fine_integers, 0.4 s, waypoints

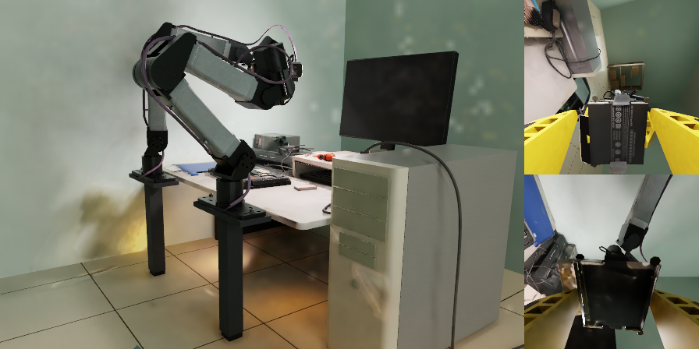R 220 -77 315, 41 90 15, -16 -9 98, 83. L 274 -74 317, -19 -97 -18, -12 -16 98, 94. Camera -510 -1056 278, 58 79 -19, 81 -59 0
21954,-7738,31545,2896,17965,20425,8285,27442,-7404,31735,17358,-2417,-787,9414

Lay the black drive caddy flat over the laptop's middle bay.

21835,-7637,31253,3019,18136,20493,5966,27442,-7404,31735,17347,-2436,-763,9440
